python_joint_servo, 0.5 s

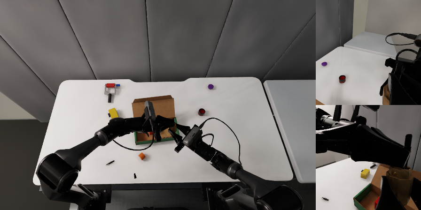R joints 25 74 -17 -31 -50 20, 262 -68 268, 64 76 -7, 76 -65 -6, 32. L joints -33 88 -54 73 -46 -62, 271 -57 308, 18 -97 -17, -96 -21 18, 7. Camera -46 5 1025, 49 -1 -87, 0 -100 1
right.servo_j([0.430, 1.288, -0.294, -0.546, -0.874, 0.356])
right.gripper.move(0.032)
left.servo_j([-0.580, 1.540, -0.943, 1.267, -0.812, -1.089])
left.gripper.move(0.007)

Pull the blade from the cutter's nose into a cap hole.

right.gripper.move(0.019)
left.servo_j([-0.586, 1.537, -0.940, 1.255, -0.806, -1.081])
left.gripper.move(0.018)
